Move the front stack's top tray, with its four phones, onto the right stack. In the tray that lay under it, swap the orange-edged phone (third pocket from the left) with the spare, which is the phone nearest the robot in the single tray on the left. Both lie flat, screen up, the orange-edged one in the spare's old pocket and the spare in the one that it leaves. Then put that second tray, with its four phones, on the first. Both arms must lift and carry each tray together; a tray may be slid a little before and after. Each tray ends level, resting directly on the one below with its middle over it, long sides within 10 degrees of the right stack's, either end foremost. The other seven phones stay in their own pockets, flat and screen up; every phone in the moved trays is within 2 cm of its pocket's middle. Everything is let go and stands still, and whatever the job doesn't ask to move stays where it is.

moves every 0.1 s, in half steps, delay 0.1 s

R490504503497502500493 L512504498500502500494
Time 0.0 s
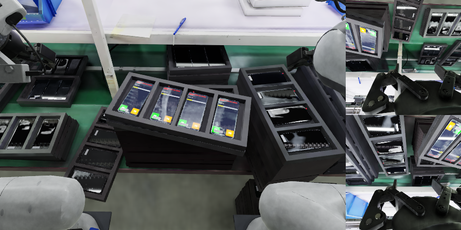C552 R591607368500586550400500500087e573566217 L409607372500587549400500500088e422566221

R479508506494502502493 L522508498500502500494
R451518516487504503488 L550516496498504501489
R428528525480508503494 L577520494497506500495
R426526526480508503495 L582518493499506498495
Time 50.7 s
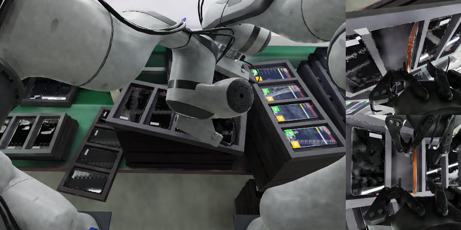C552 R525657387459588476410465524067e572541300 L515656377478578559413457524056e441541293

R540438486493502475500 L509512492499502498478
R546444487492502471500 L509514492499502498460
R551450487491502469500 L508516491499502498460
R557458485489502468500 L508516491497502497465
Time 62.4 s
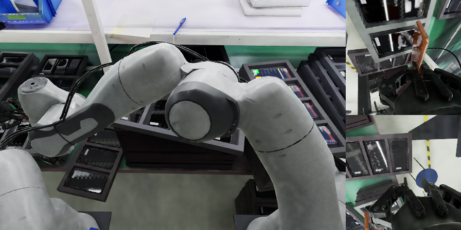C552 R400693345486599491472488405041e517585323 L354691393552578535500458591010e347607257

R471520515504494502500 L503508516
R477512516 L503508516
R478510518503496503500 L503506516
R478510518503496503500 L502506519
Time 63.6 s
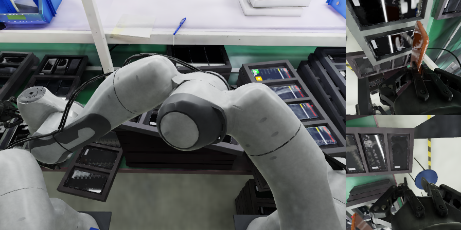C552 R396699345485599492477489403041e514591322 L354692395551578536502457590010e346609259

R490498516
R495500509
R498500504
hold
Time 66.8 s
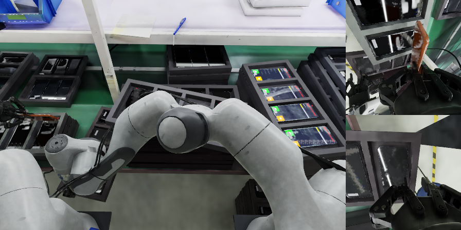C552 R402741335488599495479492402041e513620330 L354692395551578536501457590010e346608258

R477492490496506508500
R483498491495504507500
R485500491495504507500
R491502495497502505500
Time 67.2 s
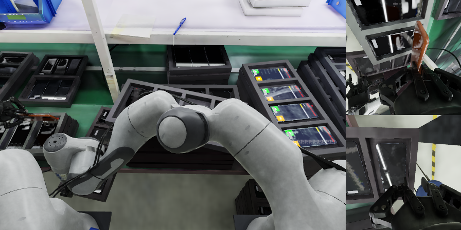C552 R400739334486599494478491403041e513620330 L354692395551578536501458591010e347608258

R493504498
hold
hold
hold
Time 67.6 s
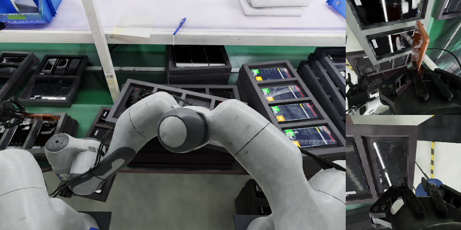C552 R399740334484598493477489403041e513622331 L354692395551578536501458591010e347608258

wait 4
L497504500
L496506498
L493508498
L492510496
L492520496
L493530498
L494542499
L494550505
L495552509
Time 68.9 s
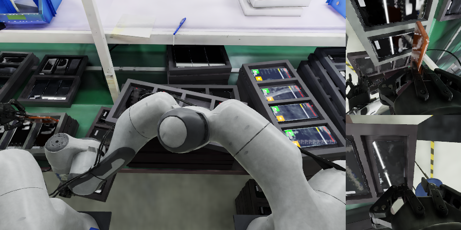C552 R398740334484598493477489403041e513622331 L354695393551579535501459591010e347609258

L497552515
L497546518
L496544521
R503520503 L495536519504504499490e490522526
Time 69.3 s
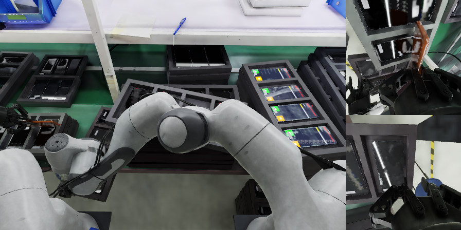C552 R398740333484598493477489403041e513622331 L354700393550579535500460592010e346610259

R501542504 L494532518504504499490e492518525
R500548503 L494526518504504499490
R496550498 L494520515504504499490
R493542498e487530480 L496514514504504499524
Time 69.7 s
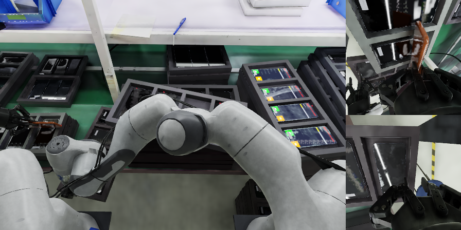C552 R400743334485599493477490403041e513623330 L354703393550579535500460592010e346611261

R490532500e488524482 L496512514504504499524
R488522502 L496512514504504499540
R487512500 L497514512504504499536
R488508497 L499526498504506499528
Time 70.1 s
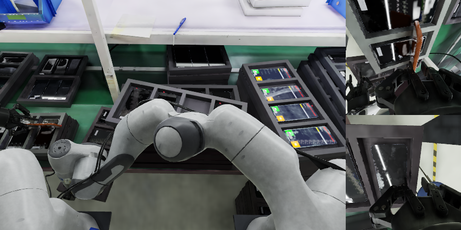C552 R400747334486599495478492403041e511625328 L354703394550579535500459591032e346611261

R489510496 L499538486504506499519
R491510489 L497550477503504497510
R491510482 L497556471
R491508476 L496554473e501518489
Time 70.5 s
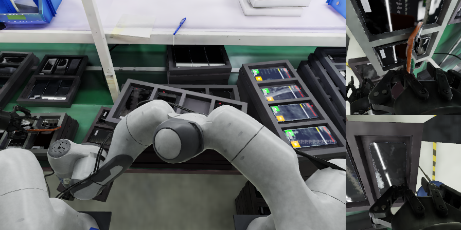C552 R399747333485599494478491403041e511626327 L354707391550579534501460591056e346611260

R490504472 L497550477e501518489
R492504478e487496484 L498538481
R494504487e490494488 L500528484
R496506488 L502514483
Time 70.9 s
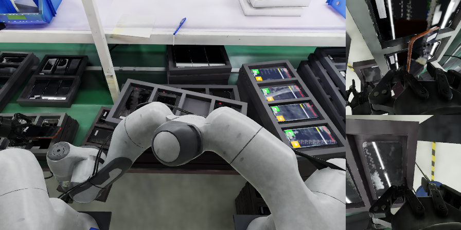C552 R398749331484599493478490403042e510626326 L353713387551579534501460592055e346612259

R498506488 L502508480
R501504492 L503492482500502500505
R502504493 L506480485493502501505
R502504493 L508478488493502501500
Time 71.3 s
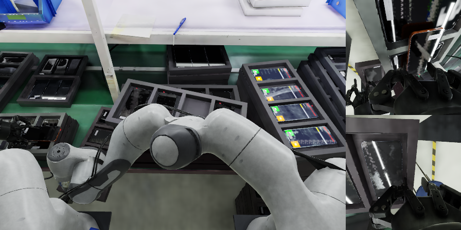C552 R398749331484599494478490403042e509627325 L353714385551579535501459591058e346612258

R502504496 L508474491487502500506
R502504496 L508476488484502500506
R503504497 L508476488483502498505
R502504499 L510478490483502498500
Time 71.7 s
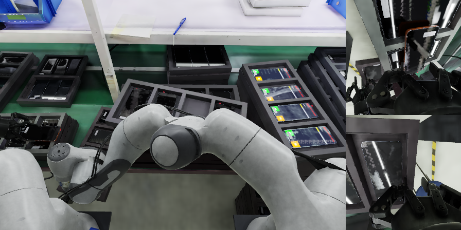C552 R398749331484599494478490403042e509627325 L352710386550581533501462592067e346610258

R502504499 L511480491482502497500
R503504500e495496494 L509480492482502497500
R503504500e495494494 L508482491483502498500
L504488492486502498500
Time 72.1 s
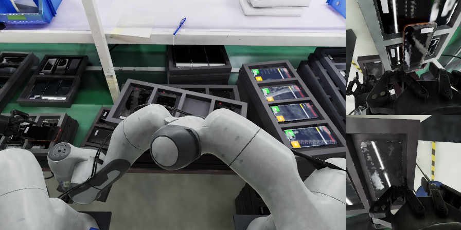C552 R398750331484598492477489403042e509627325 L353707386550582529502466594067e346607260

L502494490488502497500
L502498490490502498500
L502500490492500496500
L501500492493500495500
